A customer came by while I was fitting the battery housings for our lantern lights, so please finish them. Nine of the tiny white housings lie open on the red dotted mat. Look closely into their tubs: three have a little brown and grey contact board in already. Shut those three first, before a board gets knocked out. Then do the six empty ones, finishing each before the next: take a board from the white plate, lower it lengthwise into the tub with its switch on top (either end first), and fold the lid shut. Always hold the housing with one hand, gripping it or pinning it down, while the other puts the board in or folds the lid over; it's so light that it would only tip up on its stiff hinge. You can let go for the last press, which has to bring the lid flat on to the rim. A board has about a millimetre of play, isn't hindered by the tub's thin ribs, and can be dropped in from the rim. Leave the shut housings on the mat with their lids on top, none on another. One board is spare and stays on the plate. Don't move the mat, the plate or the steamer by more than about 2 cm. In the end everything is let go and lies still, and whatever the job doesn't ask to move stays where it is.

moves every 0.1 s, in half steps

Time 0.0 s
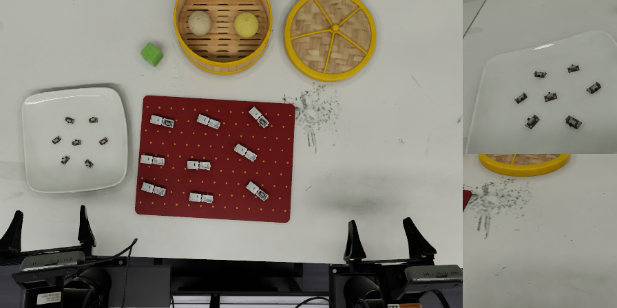C587 R574644222498541591600499503100 L417642230487536592596527503100

R498500504 L508500502497502495500
R497500507499496498500 L517498503493506490500
R492498513498492494460 L535496505485512481460
R489498520497490492460 L549492508478516471460
R485498525497488492460 L562492509470518467460
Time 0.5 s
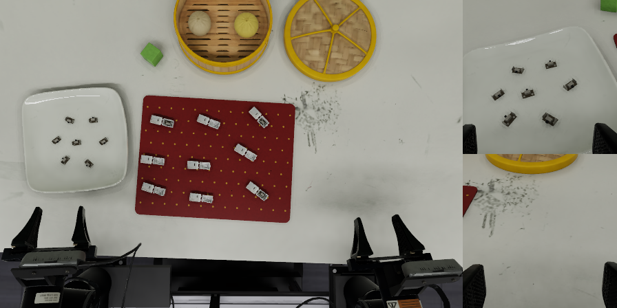C587 R572644224495543590600498507060 L423642231496545589598518495060

R482498527499486491464 L564494509466516465466
R478498527500484490476 L567498510463512467479
R475498527500482490491 L569498509460510469493
R471502525499480488500 L572500509459506472500
R468504524498480489500 L573500508456502475500
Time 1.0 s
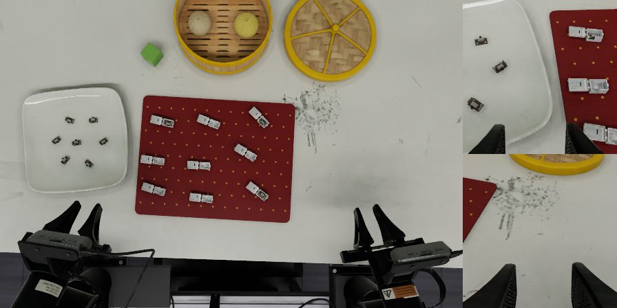C587 R567645229487546588598494518030 L437641232516565574598494484034

R464506522499478491500 L574502510455496477500
R461506522500478493500 L571504512456492482500
R459506521502476492500 L573506511455490485500
R455508519500476493500 L577508510454488486500
R452510516500474493500 L581510508454482486500
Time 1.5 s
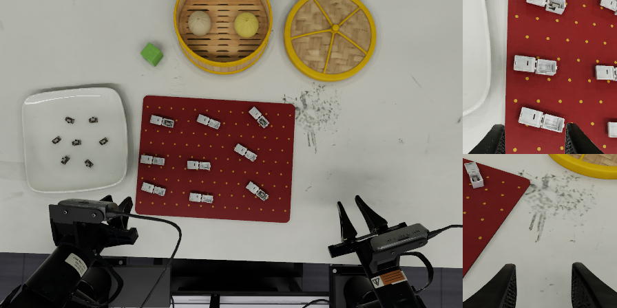C587 R559648232475549584594491533030 L451641234522583552597479493034

R450512512499474496500 L583512508455480487500
R449512511499474496500 L583514508456476489500
R447514507499474498500 L583516508457474491500
R446516503498474501500 L582520507457470491500
R445516501497474502500 L584522506458470492500
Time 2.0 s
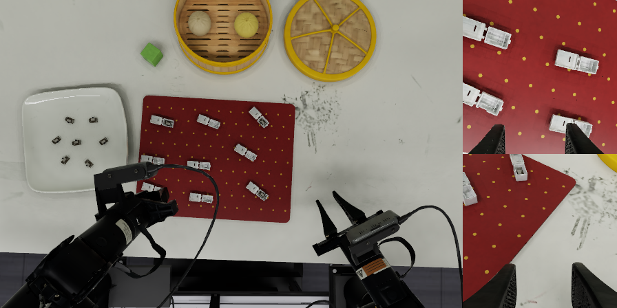C587 R549652233463552577586489549030 L468645237521593529595474517034

R446516496495474503500 L584524506459468494500
R446518491495474503500 L584524506461466496500
R444518490495474506500 L584526506462464497500
R443518488495474506500 L584528506463464499500
R444518485495476506500 L584532503464462500500
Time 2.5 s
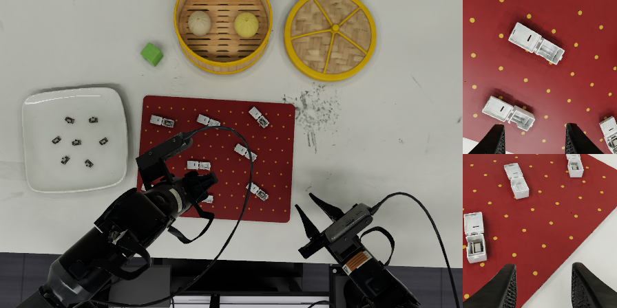C587 R539656231449555567577494564030 L485649240519598510587479545034

R446518481495476506500 L584534503464462500500
R450518483493478505500 L582534502466462499500
R456516489495480503500 L574532502468466500500
R466512492497484502500 L558526499475474503500
R472508498499486503500 L547524497478478503500
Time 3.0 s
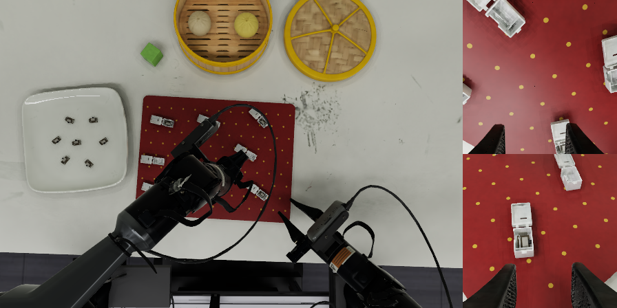C587 R531661227441558556568499573030 L500655242518598496573489567034

R474506501499488503500 L540520494482482502500
R478504503501488502500 L535518495484484501500
R481504504500490500500 L530516494487488502500
R484502501500492500500 L525514495488490501500
R488502503500494500500 L522512493489492502500
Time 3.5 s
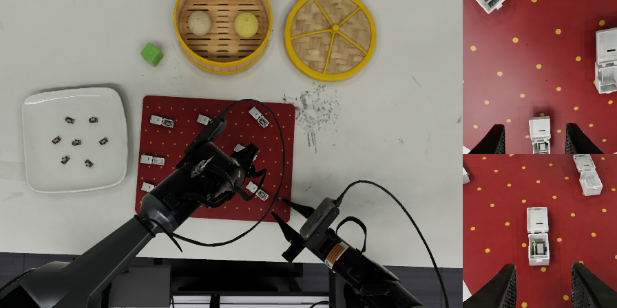C587 R528662227437558552564500577030 L506658243519598490566495575034

R489502502 L516510491491494501500
R489504502501494502500 L516510491491494501500
R488504503501494502500 L517510493491494501500
R485502503501492502500 L518512495489492502500
R491500504 L513508494492496503500
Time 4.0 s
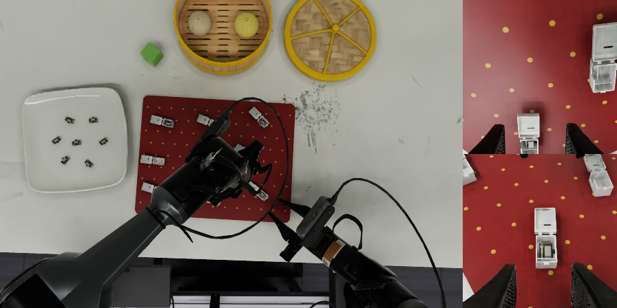C587 R526663227435558550561500579030 L508660244519597488562498578034

R493500505 L508506490494498502500
R498500504 L503504491
R498498504 L503504491
R498498504 L503504491
R498498504 L503504491
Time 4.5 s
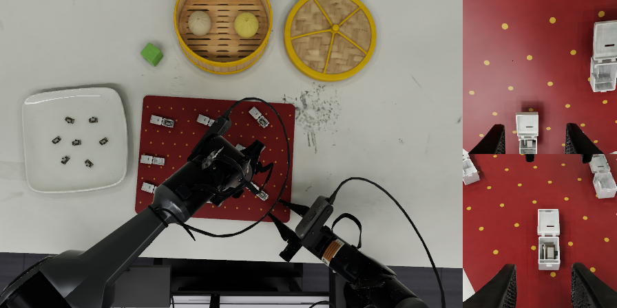C587 R526663227435558549560500580030 L509660243519597487562499578034

R498498504 L503504493
L501502494
hold
hold
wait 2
R496504505 L501502502
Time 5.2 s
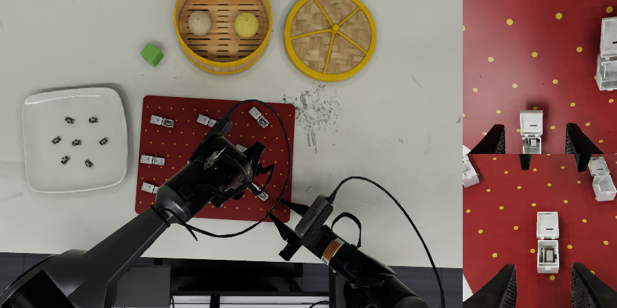C587 R526663228435558549560500580030 L509661242518597485562500578034

R491510508500502500500 L500504500
R485518517500504500500 L502508499498500497467
R478524525 L502512499497500495467
R481528522 L502516499495500493482
R487530516503504501500 L497518499495500493500
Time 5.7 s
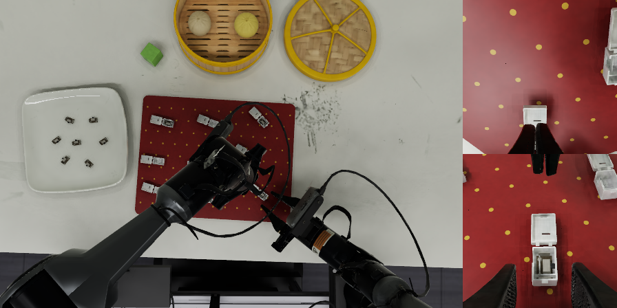C587 R523668231435558549561502579030 L510661241520596482562501578000

R493526507 L497520502497500492500
R496520505 L496518505497500492500
R499510503 L498518504497500492500
L498518504497500492500
L498520504495498493500
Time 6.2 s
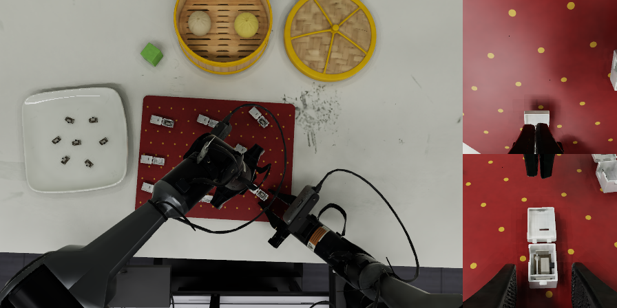C587 R522671232435557550562501578030 L510664240525595479562501578000

L498520504495498493500
L496520505497498492500
L496520505497500492500
R501500497499498498478 L498520504497500492500
R501500497499498498478 L498518504497500492500
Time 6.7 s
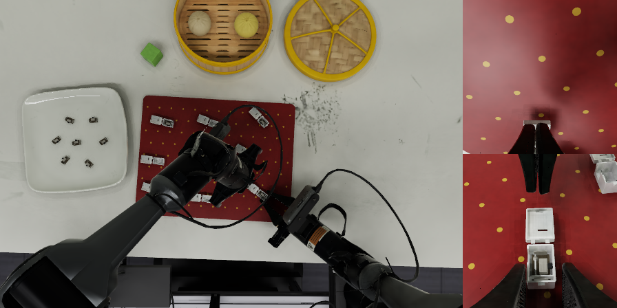C587 R522671232436557551562501578017 L510667240530592476562500578000

R501502497499500498489 L497518502497500492500
R501502497499500498494 L495518503497500492500
R501494497499500498494 L496518505495498493500
R502488499499500498494 L496518505497498495500
R502488499 L496516505
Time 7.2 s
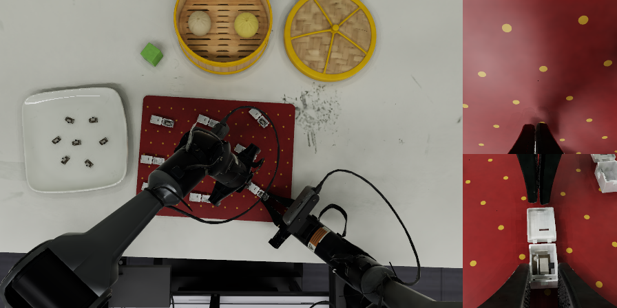C587 R522671232437559551562500578015 L511669240534590473562500578000

R498488501 L495512503499500496500
R496486501 L495510503
R496488501 L496510505
R494490502 L495508506
R495492503 L495508506
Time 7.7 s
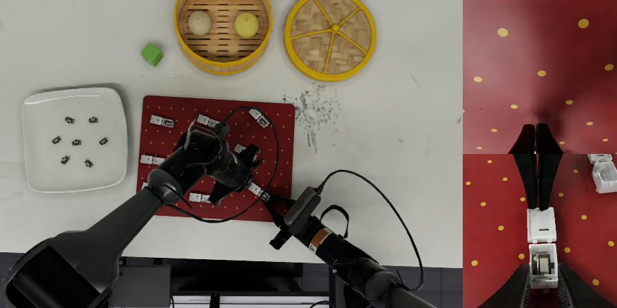C587 R523670231437559550563500578015 L511670240536589472562499578000

R495492503 L495506506
R495492503 L495506506
R495492503 L495506503
R495494503 L497504502
R497498502
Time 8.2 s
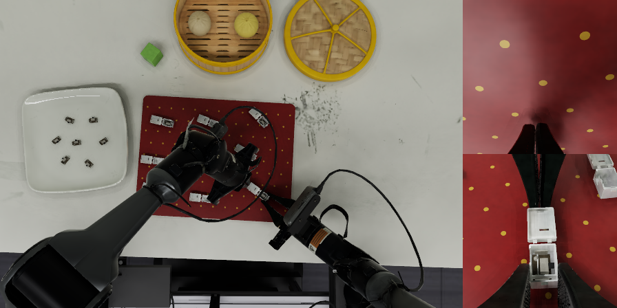C587 R522669232436559550562500578015 L510671240536589473562499579000

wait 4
L502500496
L507500493500498500500
L514500488
L519500485500494500500
L519498485
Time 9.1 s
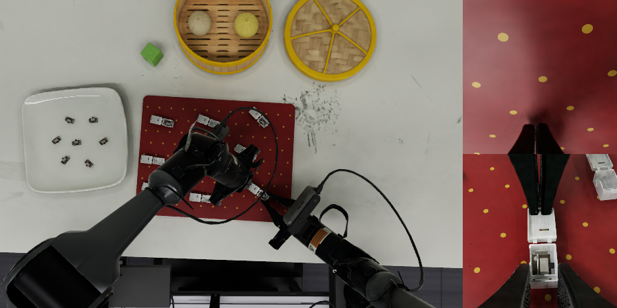C587 R522669232436558551562500578015 L511671239536590474561499579000

L514498488
L509488492
L507482493
L509476492
R500502500 L510470493
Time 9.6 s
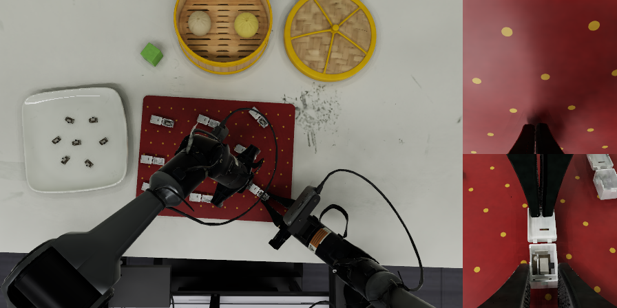C587 R522669232436558550562500578015 L512671239536590474559500581000

R501506502 L514468488505502504500
R503510501 L517468486507504507500
R501510502 L522472483515504514500
R502508503 L524476481519502521500
R502504503 L525478480524502527500
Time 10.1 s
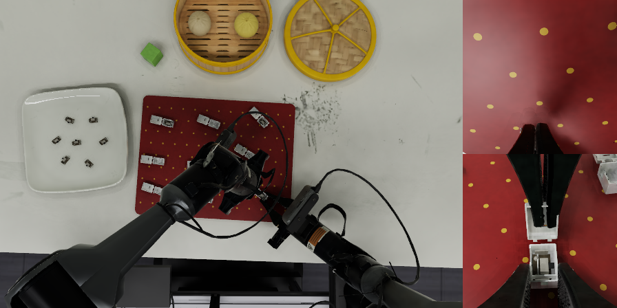C587 R521671232436558550562502578014 L515668237528594480559499581000

R504506502 L520480484524500532500
R506506501 L519484485523500530500
R507506500 L517494486522498529500
R507504500 L517500486520498522500
R507504500 L518504488520500518500
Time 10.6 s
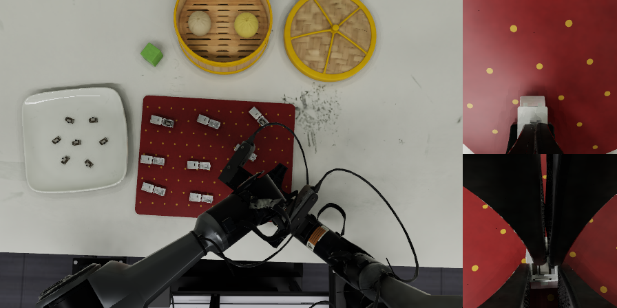C587 R521671232435557550562501579014 L520666233511599494559498580000

R506504498 L514500493519502514500
R505502497 L512494497518502512500
R503502498 L508492497516502509500
R503502498 L504492499513502508500
L501492502509502506500
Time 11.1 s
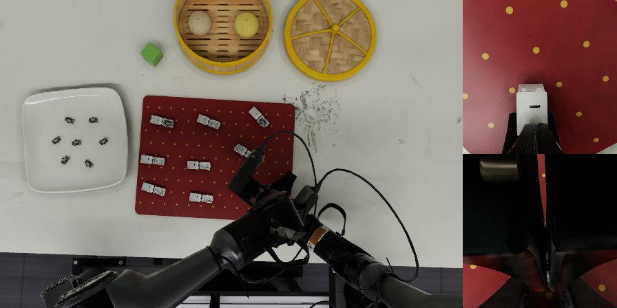C587 R522671232436558550562500579014 L522666232506600503561494579000

L499492503505502504500
R503500498499502498516 L499496503
R503498498500502500516 L499500503
R509488492500500500510 L499508503502500503500
R512478489 L499512503
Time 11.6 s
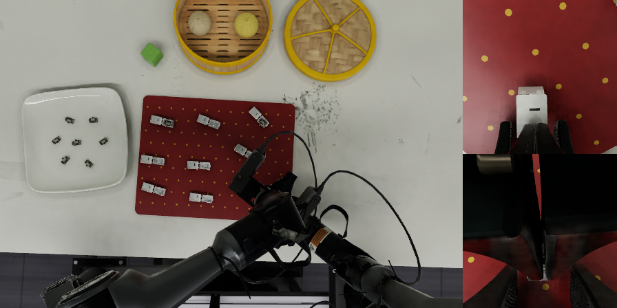C587 R523671231437558551563500578029 L522667232504600503561495579000

R510478490 L499512503499498503500
R508480487 L499510503
R507482488 L502508503
R507484488 L502506503
R507486488 L502508503
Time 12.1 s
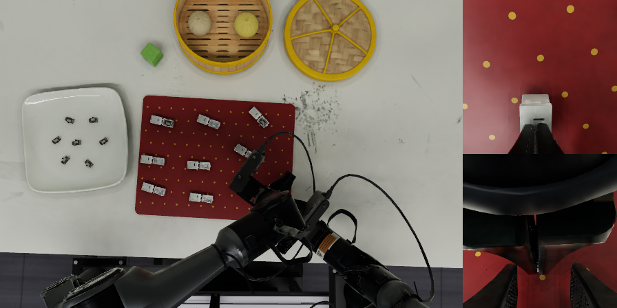C587 R526667230437558551563499578029 L521669232503600502561496579000

R506488491 L501506504
R504486492 L501506504500498500500
R504486492 L501506504
R503490493 L499506503
R501496494 L499506503
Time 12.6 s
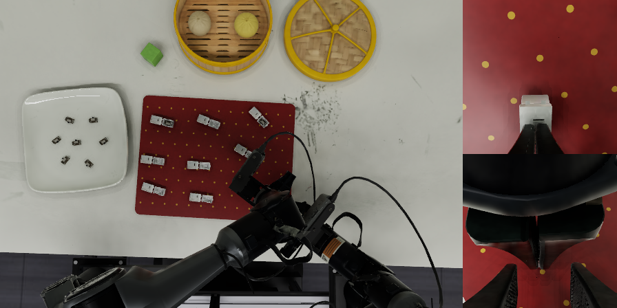C587 R527665228437558551563500578029 L522669232503600502561496579000

R498498497 L499506503
R499498498 L501504502
R497496499 L501504502
R497496499 L501504502
L501504502
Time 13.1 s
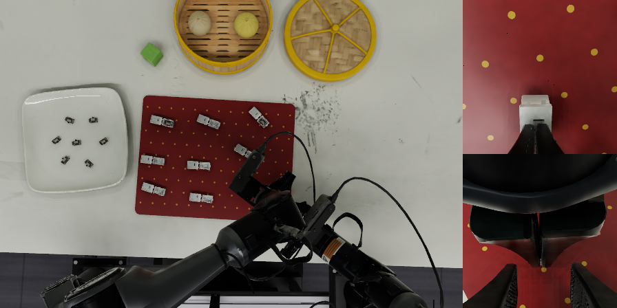C587 R527665228436558551563500578029 L522669232503600503560496580000

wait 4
L501492502502500499500
L504480502502500496500
L505462504504500492500
L509444506507500488500
L504446519505500487500
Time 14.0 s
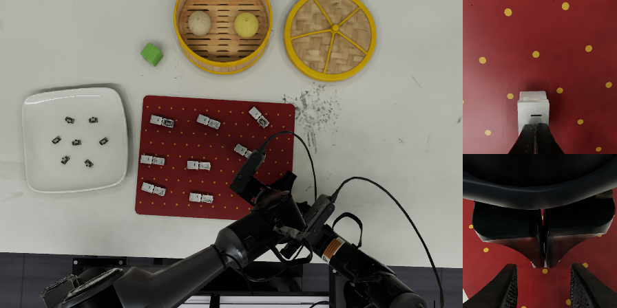C587 R527665228436558551562500578029 L522667232505600503560495580000

L498452533504500485500
R499500503 L488462557500498483500
R499498506 L481466571499498481500
R500498507 L477468579496498481500
R499500506 L484470555499500484500
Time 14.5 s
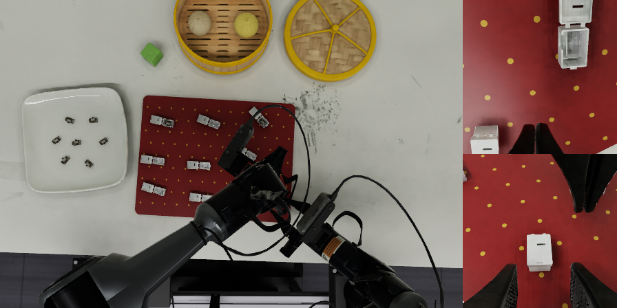C587 R527664229436558551562500578029 L519665245513599503556490582000

R496496527500504500500 L486470553499500484500
R495492549 L487470562499500481500
R493490568499508498500 L485468573498500480500
R495498549496506498500 L489472561499500484500
R495506552496506498500 L487478560499500484500
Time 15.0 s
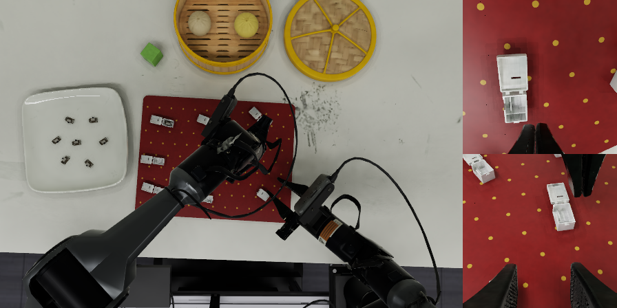C587 R525661240438556554565499576029 L515663259522597501553487584000

R494510562494506499500 L485482563498502482500
R493510578497508499500 L482482573496502481500
R494508558497506499500 L486482558499500484500
R495512559496506498500 L487482552498500487500
R495516567496506498500 L488482550498502487500
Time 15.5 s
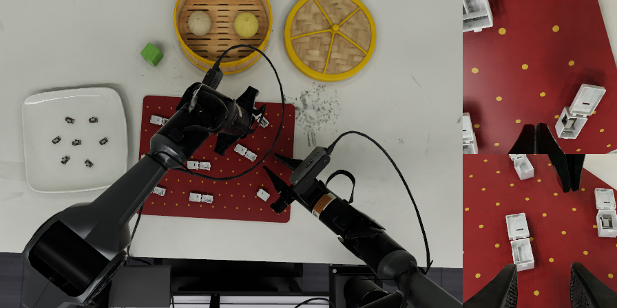C587 R524661254440556557569499573029 L511664272532595501549483585000

R493518575496508498500 L487482552497502485500
R495516557497506499500 L488482540497502488500
R496518547496506501500 L494480523499502491500
R497520541496504501500 L500478510500504493500
R497522538496504498500 L506478501499504496500
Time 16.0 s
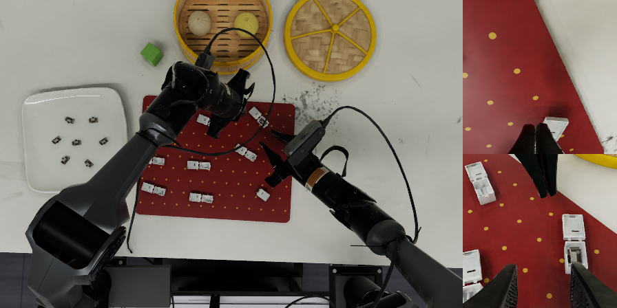C587 R522662266442556560572500570029 L509665280536593499548482586000

R497520531 L504478499499504496500
R498520526496504498500 L503478501
R499518520 L502478499
R500516514 L502478499
R499516513 L503476498
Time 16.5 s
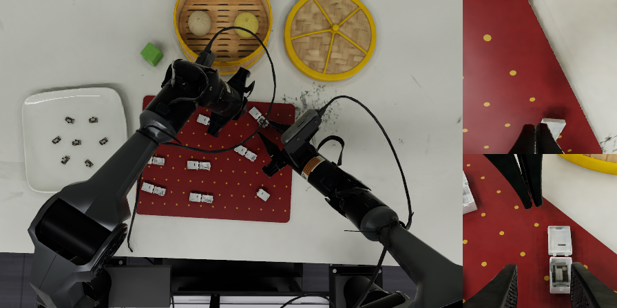C587 R522664271444557560573499569029 L509665281537593499548482586000

R500516514 L505476497
R500518514 L504476495
R499518513497502499500 L504478495
R500516507 L502480496
R501514502 L502480499
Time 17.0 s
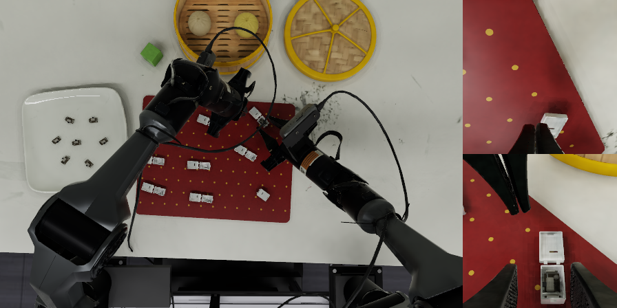C587 R521665273444557560573500568029 L509664280537593497549483585000

R500510500 L503484501
R500510500 L501490502
R500510500
R500510500
R500508500
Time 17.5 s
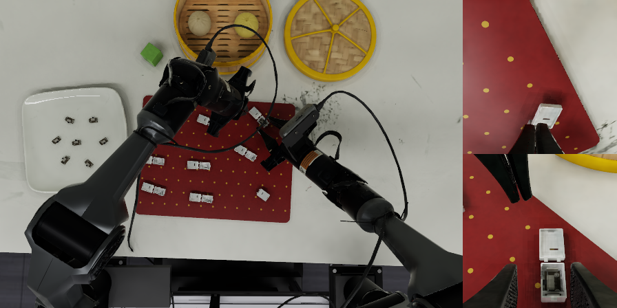C587 R521666273444558560573500568029 L509662280538592498549481585000

R500504500
hold
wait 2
R503504501
R504510502
R508518504 L502502499
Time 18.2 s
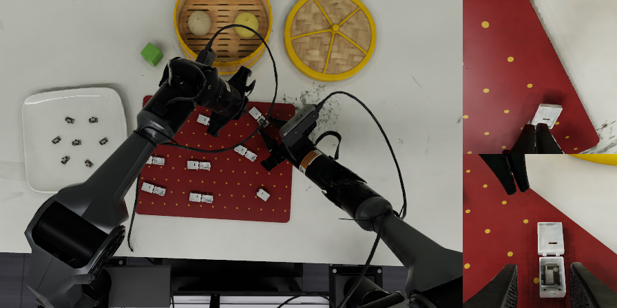C587 R522668273445559559573500568029 L509662280538592498549481585000

R511522505 L502502499499500498500
R508518504 L502504499
R505514504 L503504498
R501506502 L502506499496500498500
L502508499
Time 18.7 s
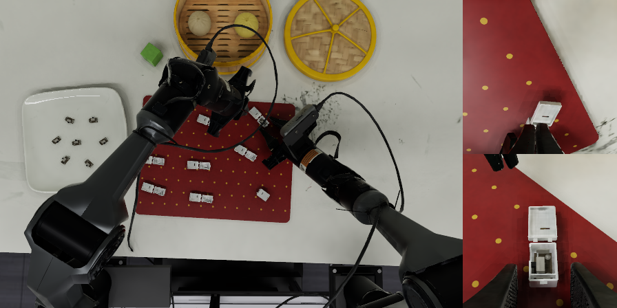C587 R523672274445559559573500568029 L510662280539592498549481585000

L502508499
L503510498
L503512498496500501500
L503512498
L503514498
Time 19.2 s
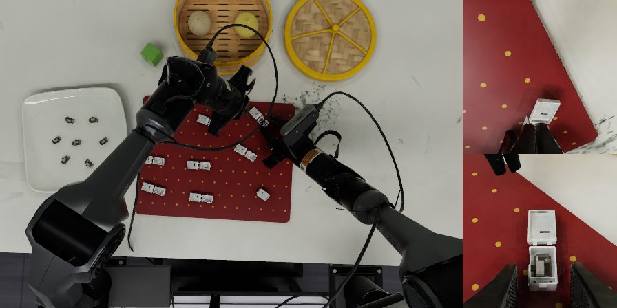C587 R523671274444558560573500568029 L510662280540592497549482585000

L503514498494500499500
R501502497498502501479 L504514499
R501502497498502501479 L503514498
R501498497499494498489 L502514499496500498500
R502494496499488498494 L502516499
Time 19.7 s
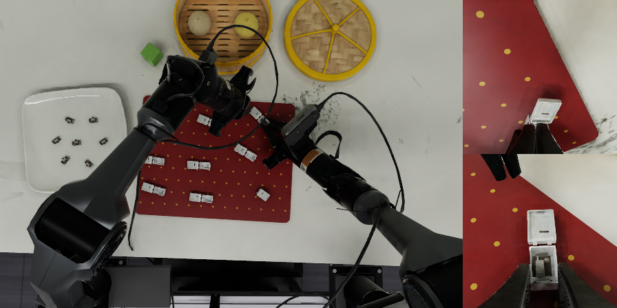C587 R523671274444557560573500568014 L511662280541591495548482586000

R502486496499476498494 L502520499495502496500
R501480494499470498494 L502524496495502496500
R501476494502470499490 L502526496492502496500
R501470497503470501490 L501526497493500497500
R498466501503470501490 L501526497495500496500
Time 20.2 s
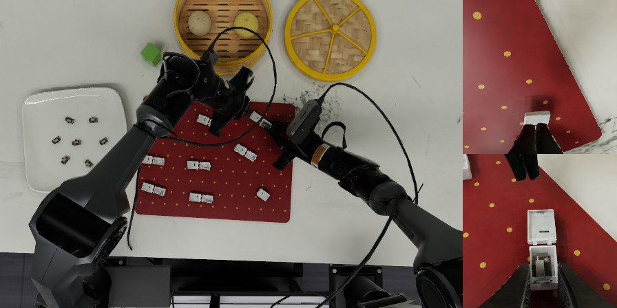C587 R525670273435559547559501580014 L511664280544589492549483586000

R498466501503472501490 L501524497495500496500
R498472501503480501490 L501524497
R498476501503486501490 L502522499496500498500
R498480504503494501490 L500520500
R499482506 L500518500
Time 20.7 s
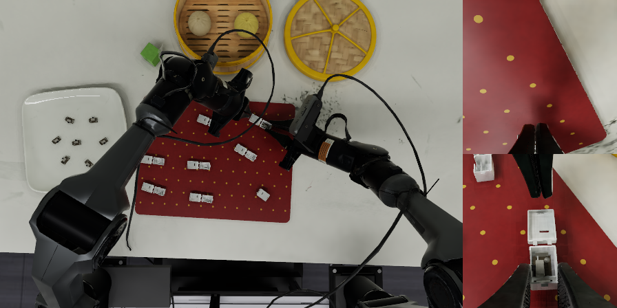C587 R524668272429559539550502587014 L511665279546588490549483585000

R498484508 L500516500
R498484508 L500514500
R499488506 L500514500
R499492503 L500512500
R501496502 L500508500
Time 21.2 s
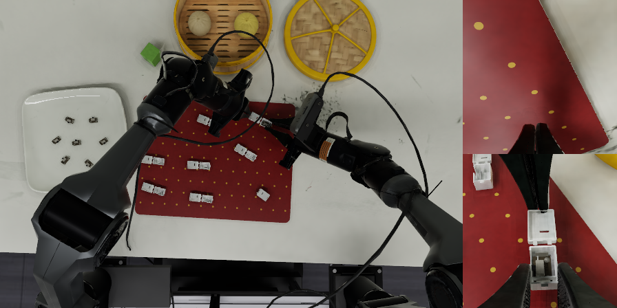C587 R524666273429558540549501587014 L511667279546588490549484586000

L500504500
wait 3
L503500498
L507502495
L514502493498496501500
L520504491496494501500
L521502488496496501500
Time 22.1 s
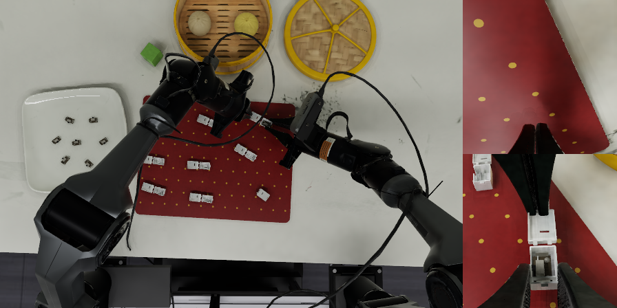C587 R524666273429558540549501587014 L512668278546588490547485587000

L518498490
L512488497
L511480498504500499500
R497502499 L509476496
R497504499 L509472496
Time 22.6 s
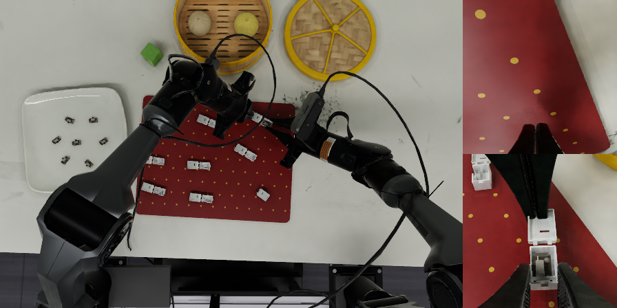C587 R525665273429558540550501587014 L513668278546588490546486588000

R497508499 L511474495
R497514499 L513478494505502504500
R497518499 L514482493505502507500
R497524499 L518484490504502509500
R498528497 L521486488506500513500
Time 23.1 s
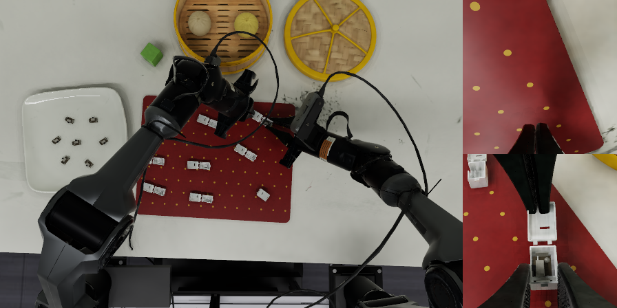C587 R525667273430558541550500587014 L514666279543590493545485588000

R497528495 L521492485507500514500
R497524495 L519498485510500518500
R497524495 L512500489512498521500
R495522493 L515496494517496525500
R495518493 L521494495523494526500
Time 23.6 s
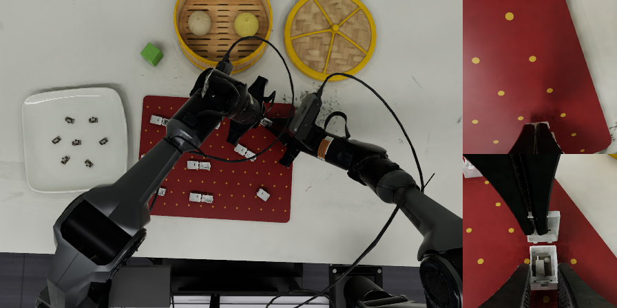C587 R525670274430558541550499587014 L518666276532595500546485588000

R495514493 L524492493524494527500
R495512493 L524494493524496525500
R495512493 L522498493522496521500
R495508493 L519500492518496519500
R498506494 L514496493517494515500
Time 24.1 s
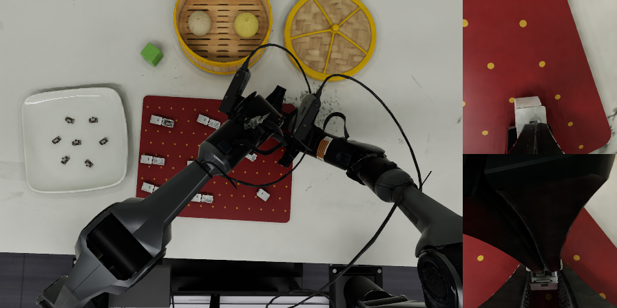C587 R525671273429558540550500587014 L523666274518597514546479586000

R499504496 L511492495521494512500
L505492497517496510500
L505490497513498505500
L505492497507500503500
L505492497
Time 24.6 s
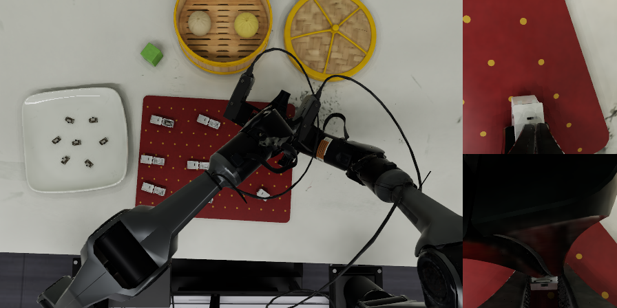C587 R525671273429558540550501587014 L523666274513597521545475586000

L505492497
L505492497
R501498497500500500516 L503496498
R502496499500500500516 L503498498
R510486493500500500512 L502508499498500501500
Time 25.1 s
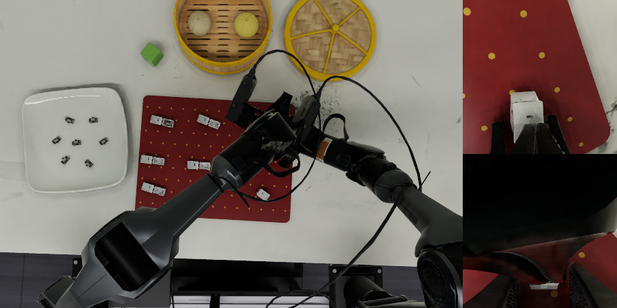C587 R524671273429558540550501587028 L524666273512597522546475585000

R516478491 L498514504497500502500
R517476493 L496514505
R519474496 L495516506495498503500
R518474498 L495514506495498503500
R518474498 L495514506495498503500
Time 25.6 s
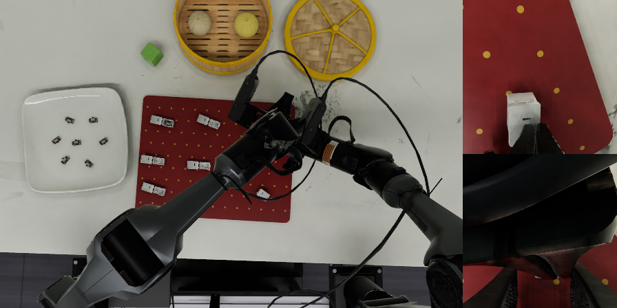C587 R527669271429558539549501587029 L525668274512597522546475585000

R517474496 L492514506495498503500
R515478497 L492512506
R515478497 L491510504
R516480499 L491508504
R513482501 L491508504
